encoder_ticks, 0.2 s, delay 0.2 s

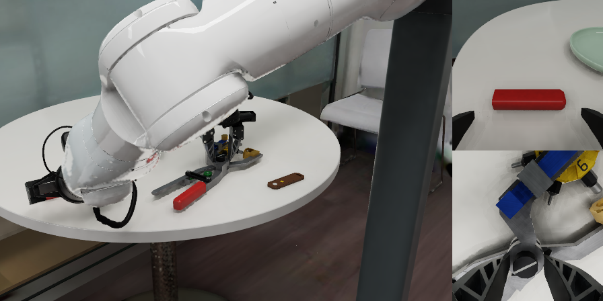R joints 19 -93 -59 -87 -136 -6 -37, 388 -13 34, 0 0 -100, -64 -77 0, 36. L joints 47 -28 -9 -83 -73 -6 3, 538 272 37, 80 -32 -50, -37 -93 0, 103. Camera -180 770 465, 53 -75 -39, -82 -58 0
2259,987,1373,1061,504,1983,1628,36,2588,1727,1950,1103,1219,1980,2087,103

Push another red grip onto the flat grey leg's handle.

2259,987,1373,1061,504,1983,1628,0,2571,1630,1951,1229,1230,1982,2047,104
